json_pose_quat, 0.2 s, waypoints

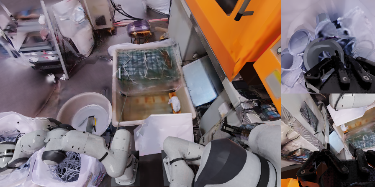R -6 -295 964, 41 -20 -89, 42 91 -1, 57. L 26 1028 349, 3 27 -96, -89 45 10, 14. Camera -187 46 1520, 55 1 -83, -1 -100 -3
{"right": {"position": [-0.006, -0.295, 0.964], "rotation": [0.231, 0.209, 0.949, -0.057], "gripper": 0.057}, "left": {"position": [0.026, 1.028, 0.349], "rotation": [0.086, -0.514, 0.847, 0.108], "gripper": 0.014}}

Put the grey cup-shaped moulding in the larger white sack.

{"left": {"position": [0.026, 1.028, 0.350], "rotation": [0.086, -0.514, 0.846, 0.109], "gripper": 0.000}}
